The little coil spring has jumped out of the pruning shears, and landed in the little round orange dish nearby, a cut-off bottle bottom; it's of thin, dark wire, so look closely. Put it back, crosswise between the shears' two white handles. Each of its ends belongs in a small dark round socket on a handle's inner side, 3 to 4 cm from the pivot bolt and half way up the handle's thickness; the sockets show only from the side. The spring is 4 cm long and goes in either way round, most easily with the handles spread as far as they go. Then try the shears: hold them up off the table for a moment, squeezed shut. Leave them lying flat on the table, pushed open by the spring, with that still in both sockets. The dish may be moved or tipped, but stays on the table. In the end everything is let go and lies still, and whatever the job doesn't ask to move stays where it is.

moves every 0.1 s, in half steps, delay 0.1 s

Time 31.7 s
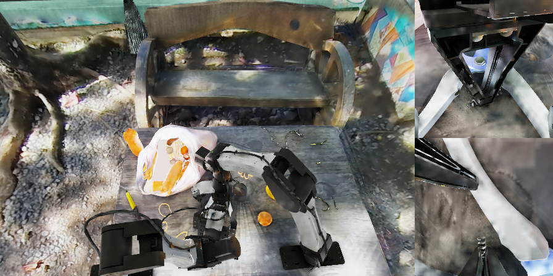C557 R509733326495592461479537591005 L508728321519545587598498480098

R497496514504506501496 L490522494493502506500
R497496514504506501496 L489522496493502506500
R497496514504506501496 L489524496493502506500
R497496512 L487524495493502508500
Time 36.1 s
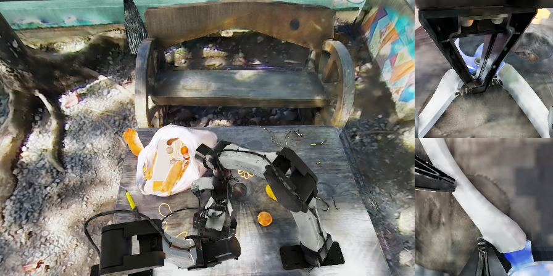C557 R508732329492593464486534593005 L508728321519545587598498480098

R514506501496526499496 L487524495493502508500
R517506500496526499496 L487524495493502508500
R521506502496520499496 L490524494493502508500
R523506502497514497496 L490522494493502506500
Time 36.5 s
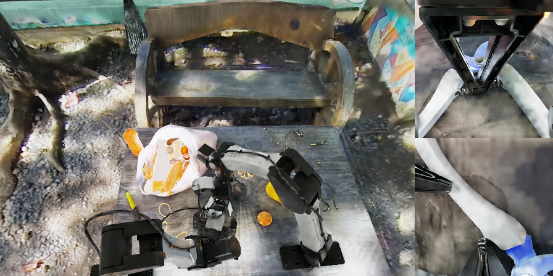C557 R508731329488593466495534594005 L508728321519545587598498480098

R521510502497508497496 L490522494493502506500
R520514499497506497496 L490522494493502506500
R518514498497504497496 L490522494493502506500
R518514498495504496496 L489522496493502506500
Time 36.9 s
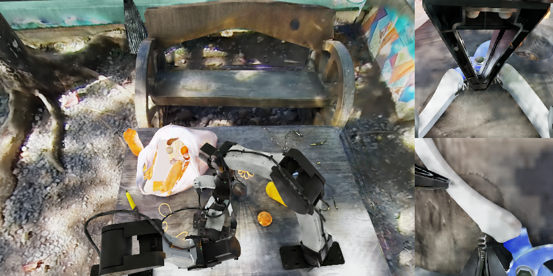C557 R508730329487593466497534594005 L508728321519545587598498480098

R518514498495504496496 L489522496493502506500
R517512500498502495496 L488524493493502508500
R515512500 L488524493493502508500
R513508501 L490522494493502506500
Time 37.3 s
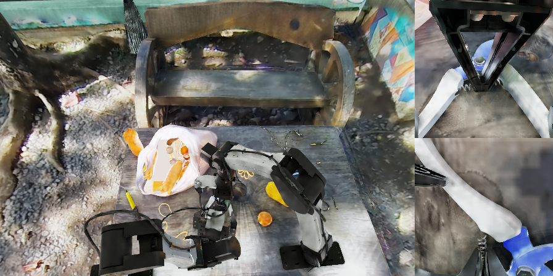C557 R509731329486593465498535594005 L508728321519545587598498480098

R513508501 L489522496493502506500
R510506502 L490522494493502506500
R510506502 L487524495493502508500
R508506501 L489524496493502506500
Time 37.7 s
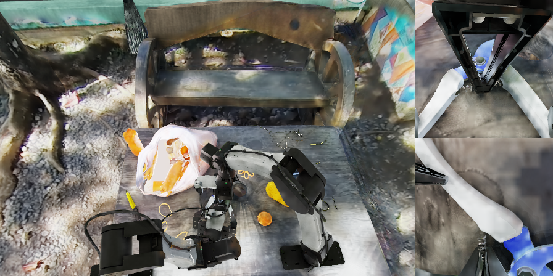C557 R509731329485592465498535594005 L508728321519545587598498480098

R508506501 L490522494493502506500
R508506501 L487524495493502508500
R506504500 L489524496493502508500
R504504501 L491522496493502506500
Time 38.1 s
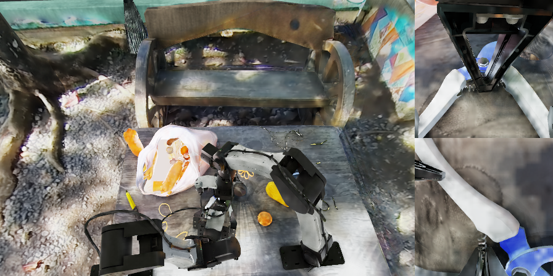C557 R509732329486593465499535594005 L508728321519545587598498480098

R504504501 L491522496493502506500
R504504501 L491522494493502506500
R504504501 L491522494493502506500
R504502501 L491522496493502506500
R504502501 L491522496493502506500
L491522494493502506500
L491522496493502506500
L491522496493502506500
L491522494493502506500
R499502497501498498496 L491522494493502506500
R494502493500494500496 L491522496493502506500
R493502491500488500496 L491522496493502506500
R490502487500482500496 L491522496493502506500
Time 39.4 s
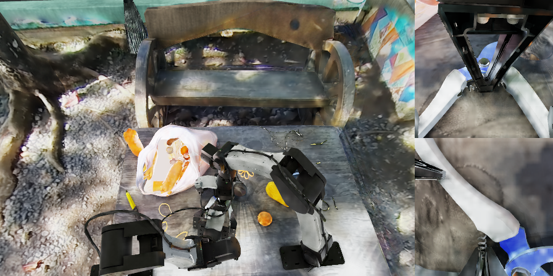C557 R510732329487593465499535593005 L508728321519545587598498480098

R485504488502476501496 L491522496493502506500
R483504489501474503496 L491522496493502506500
R484504492500478504496 L491522496493502506500
R483504493500480504496 L491522494493502506500
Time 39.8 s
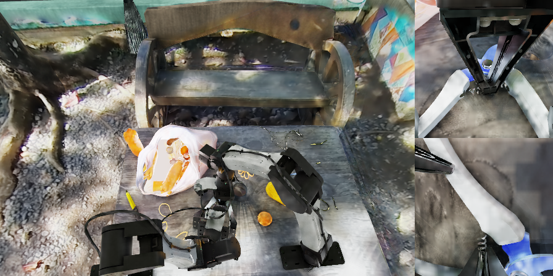C557 R510732328491593464492535593005 L507728321519545587598499480098

R485504494499488504496 L491522496493502506500
R484502496499492504496 L491522496493502506500
R486502497500498506496 L491522496493502506500
R486502497500500506496 L491522496493502506500
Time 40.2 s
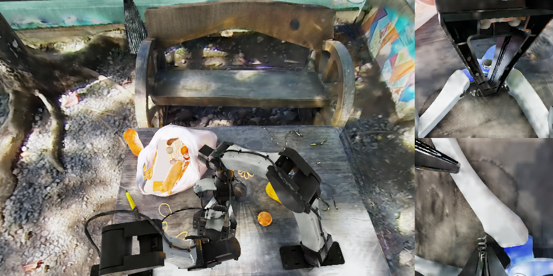C557 R510732328493593464487535593005 L507728321519545587598499480098

R488502497500502504496 L491522494493502506500
R488502497499504504496 L491522494493502506500
R488502497499504504496 L491522496493502506500
R487502495 L491522496493502506500
R487502495 L491522494493502506500
R487502495 L491522494493502506500
R489502496 L491522496493502506500
R491502496 L491522496493502506500
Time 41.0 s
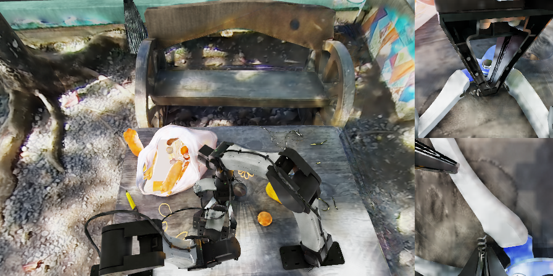C557 R510732328493593464488535593005 L507728321519545587598499480098

R491502496 L491522496493502506500
R493502497 L491522494493502506500
R493500495 L491522494493502506500
R495500496 L491522494493502506500
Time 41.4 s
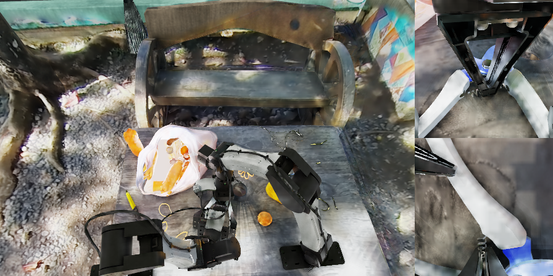C557 R510732328493593464489535593005 L507728321519545587598499480098

R497500497 L491522496493502506500
R497500497 L491522496493502506500
R497500497 L491522494493502506500
R497500497 L491522494493502506500
L491522496493502506500
L491522496493502506500
L491522494493502506500
L491522496493502506500
L491522496493502506500
L491522496493502506500
R499498502499504502496 L491522494493502506500
R501500503499508502496 L491522496493502506500
R501500503499512502496 L491522496493502506500
R503498503499516502496 L491522496493502506500
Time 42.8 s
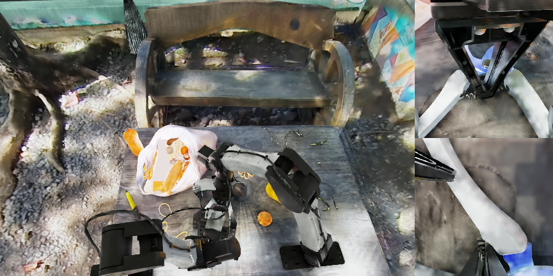C557 R509733328492593464490536593005 L507728321519545588598499480098

R504498501500516500496 L491522496493502506500
R504498501500516500496 L491522494493502506500
R504498501502516501496 L491522494493502506500
R506498502500518500496 L491522496493502506500
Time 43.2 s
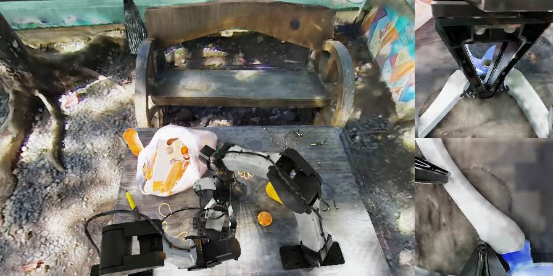C557 R509733328489593464496535593005 L507728321519545588598499480098

R506498502500516500496 L491522496493502506500
R506498502500514500496 L491522494493502506500
R508498501500510500496 L491522494493502506500
R508498501500508500496 L491522496493502506500
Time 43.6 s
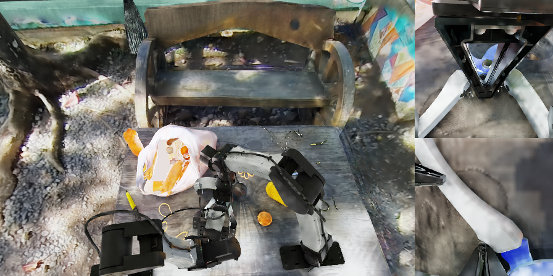C557 R509733328487593465501535594005 L507728321519545588598499480098

R508498501 L491522496493502506500
R508498501 L491522494493502506500
R506498500 L491522494493502506500
R506498500 L491522494493502506500
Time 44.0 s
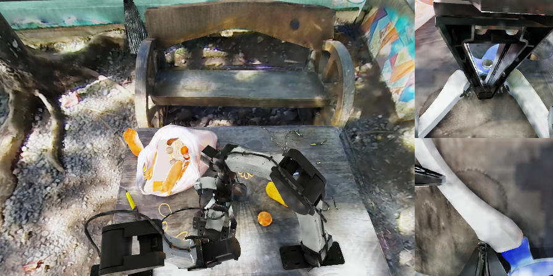C557 R509733328486593465502535594005 L507728321519545588598499480098

R506498502 L491522496493502506500
R506498502 L491522496493502506500
R504498501 L491522494493502506500
R504498501 L491522494493502506500
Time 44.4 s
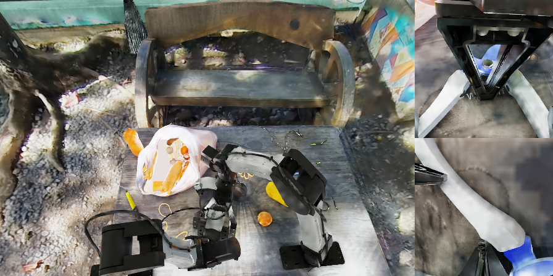C557 R509733327486593465503536593005 L507728321519545588598499480098

R503498503 L491522496493502506500
R501498503 L491522496493502506500
R500498504 L491522496493502506500
R500498504 L491522496493502506500
R500498504 L491522494493502506500
R499498502 L491522494493502506500
R500496500501502498496 L491522496493502506500
R502496501 L491522496493502506500
R500496504 L491522496493502506500
